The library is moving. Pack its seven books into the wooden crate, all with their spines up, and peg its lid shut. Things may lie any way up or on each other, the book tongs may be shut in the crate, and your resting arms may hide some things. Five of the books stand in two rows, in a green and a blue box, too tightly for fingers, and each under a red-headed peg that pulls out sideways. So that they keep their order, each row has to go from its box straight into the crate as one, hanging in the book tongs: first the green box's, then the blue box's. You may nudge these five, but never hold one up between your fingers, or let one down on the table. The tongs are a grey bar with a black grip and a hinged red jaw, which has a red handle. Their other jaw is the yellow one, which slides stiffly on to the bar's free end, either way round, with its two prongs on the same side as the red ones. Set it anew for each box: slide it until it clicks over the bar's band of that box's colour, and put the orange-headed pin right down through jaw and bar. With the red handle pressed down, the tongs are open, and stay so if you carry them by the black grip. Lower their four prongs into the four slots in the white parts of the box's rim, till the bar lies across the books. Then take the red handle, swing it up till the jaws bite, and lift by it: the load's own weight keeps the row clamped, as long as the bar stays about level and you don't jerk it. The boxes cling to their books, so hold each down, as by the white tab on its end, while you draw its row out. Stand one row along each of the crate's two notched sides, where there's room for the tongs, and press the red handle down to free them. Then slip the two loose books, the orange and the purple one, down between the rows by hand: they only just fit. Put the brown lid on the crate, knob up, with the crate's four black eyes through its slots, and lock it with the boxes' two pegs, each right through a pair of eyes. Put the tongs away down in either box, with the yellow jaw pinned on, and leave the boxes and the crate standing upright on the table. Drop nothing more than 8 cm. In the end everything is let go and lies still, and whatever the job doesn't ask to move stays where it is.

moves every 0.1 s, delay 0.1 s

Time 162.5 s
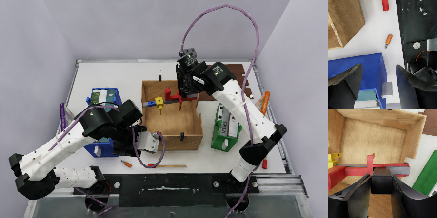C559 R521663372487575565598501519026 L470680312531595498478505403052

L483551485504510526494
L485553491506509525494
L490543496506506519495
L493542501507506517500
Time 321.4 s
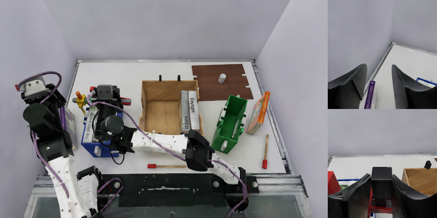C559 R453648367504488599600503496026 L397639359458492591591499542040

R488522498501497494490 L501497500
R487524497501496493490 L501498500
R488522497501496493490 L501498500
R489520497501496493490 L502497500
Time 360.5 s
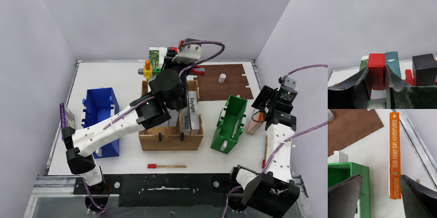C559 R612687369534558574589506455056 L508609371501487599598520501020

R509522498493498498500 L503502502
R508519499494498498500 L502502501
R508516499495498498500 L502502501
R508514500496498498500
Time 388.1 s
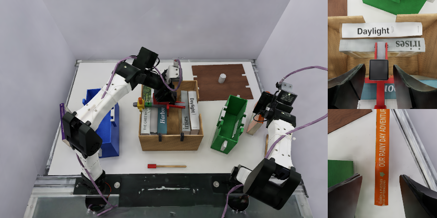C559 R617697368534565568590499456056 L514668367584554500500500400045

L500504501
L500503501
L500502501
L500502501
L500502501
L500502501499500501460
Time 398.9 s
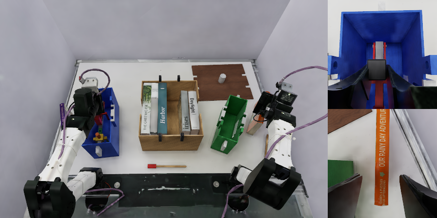C559 R617697368534565568590499456056 L426692375489553584599502512024

L505505504504501499490
L505505503504501499490
L505508502503501499490
L505507500
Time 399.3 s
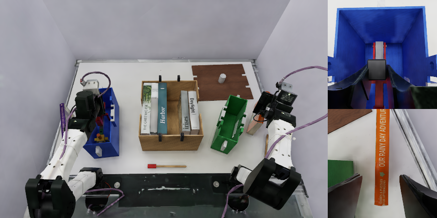C559 R617697368534565568590499456056 L426695375489551585599501512024

L505505501
L505504502
L505507502
L505509501
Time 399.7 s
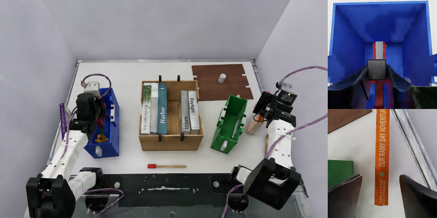C559 R617697368534565568590499456056 L426697375489551586599501512024

L505508501
L505505501
L505503501
L505502501
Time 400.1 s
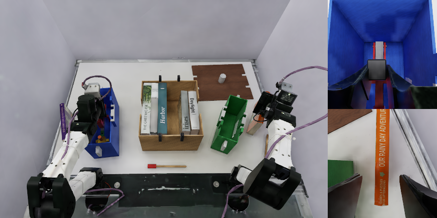C559 R617697368534565568590499456056 L426698375489550586599501512024

L505502501
L505503500
L504503500
L503502500
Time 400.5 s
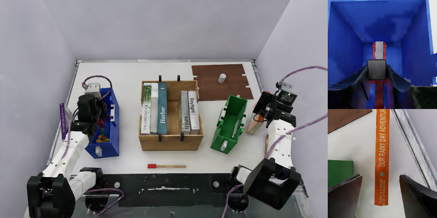C559 R617697368534565568590499456056 L427698376490550586599500511024

hold
hold
hold
hold
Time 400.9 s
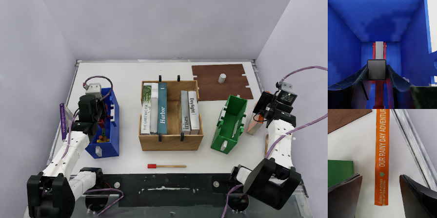C559 R617697368534565568590499456056 L427699376491550586599500511024

hold
R504508508 L499499500500500501514
R508516516500501500500 L499499500500500501514
R511523523 L499493500500500501513
R512525526 L499489498
R512521524 L499484497
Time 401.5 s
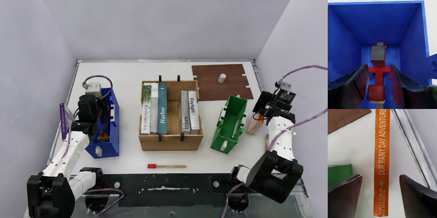C559 R619703372533567566590499456056 L427697377491548587599500511036

R511517522 L499479496
R508511516502502499494 L499477494496500501500
R505506510502501500494 L499479491495500501500
R503502505502502500491 L499474490494500501500
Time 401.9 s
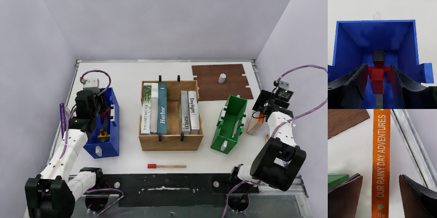C559 R622707377533567566590499456051 L427688378491545589599499511036

R502500503502502500494 L499468489493500501500
R501500503 L499475489493500501500
R501501503501501500494 L494476487492499501500
R501501502501501500495 L489481484491498502500
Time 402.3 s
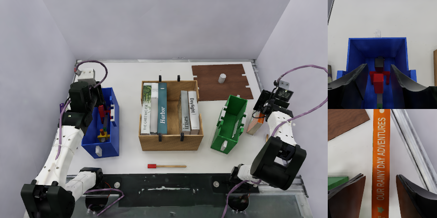C559 R622707377533566567590499456044 L427674379491542590599499511036

R501502501 L489489484490498502500
R501503500500501500460 L478495481492497502500
R500503499499501500460 L465507477492495503500
R500504498499501500473 L455511473493494503500
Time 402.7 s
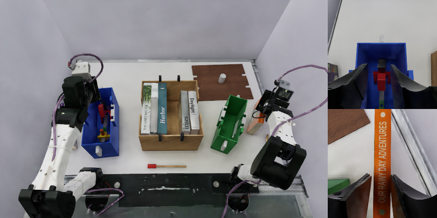C559 R622706378534565568590500456027 L422667377486543589599499515036

R500504498499501500473 L468509476494497503500
R500504498499501500473 L473514474494500502507
R500504498 L474522473492501502507
R500503498 L467528470491500501505
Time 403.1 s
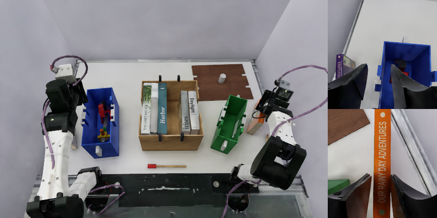C559 R622706378534565568589500455027 L410664372479539590597501523043

R500504497 L474525474491500501500
R500503497 L481531476490502499500
R500503497 L485539477489503498500
R500503497 L481548473488501497500
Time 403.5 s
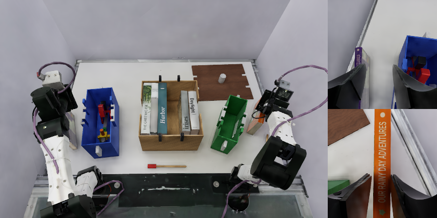C559 R622706378534565568589500455027 L400668365474540588596503528043

R500503497 L484542477489501497500
R500503497 L490539478490502496506
R500503497 L492538478490503495506
R500503497 L491543475490502494505
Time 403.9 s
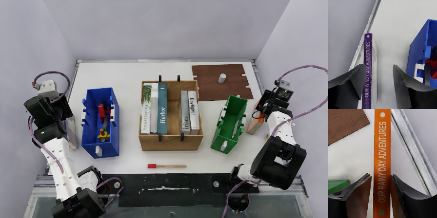C559 R622706378534565568589500455027 L393677359471546584595503531048

R500503497 L492541476490502493500
R500503497 L499537479491503494500
R500503497 L503532483492504494500
R500503497 L506532484493504494500
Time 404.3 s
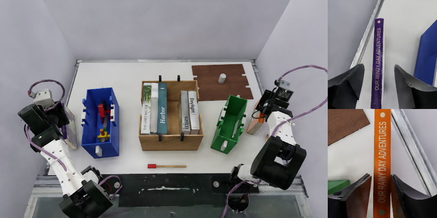C559 R622706378534565568589500455027 L388684354469550581594502534048

R500503497 L506529485493504494500
R500503497 L507526486494504494500
R500503497 L507522488494504495500
R500503497 L507523488494503494500
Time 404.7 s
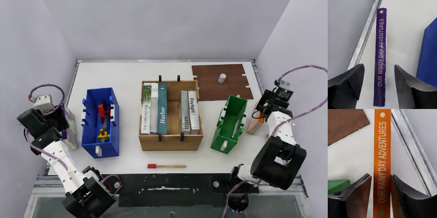C559 R622706378534565568589500455027 L387688352470552580594502534048

R500503497 L507523487494503494500
R500503497 L507524487494503494500
R500503497 L508522489494503494500
R500503497 L510519491495503494500
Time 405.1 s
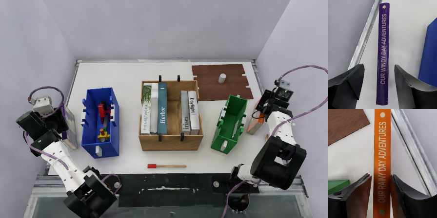C559 R622706378534565568589500455027 L386690350470554579594502534048

R500503497 L510517492495503494500
R500503497 L510517492495503494500
R500503497 L510517492495503494500
R500503497 L510517492495503494500
R500503497 L509516492495502494500
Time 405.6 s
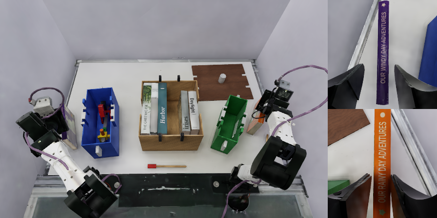C559 R622706378534565568589500455027 L386691350472554579595501533048

R500503497 L508512494496502495500
R500503497 L506507496498501497500
R500503497 L503504498
R500503497 L501502500
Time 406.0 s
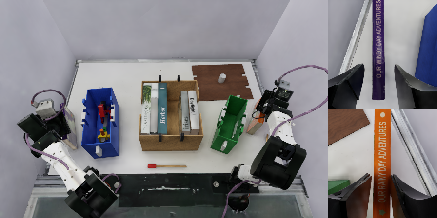C559 R622706378534565568589500455027 L389694348476558578595498531048

R500503497
R500503497 L498498501
R500504497 L498497501
R500503497 L498497501
R500503497 L498497501
R500503497 L498497501
R500503497 L498498501
R500504497 L498497501
R500503497 L499498501
R500503497 L499498501
R500503497 L499498501
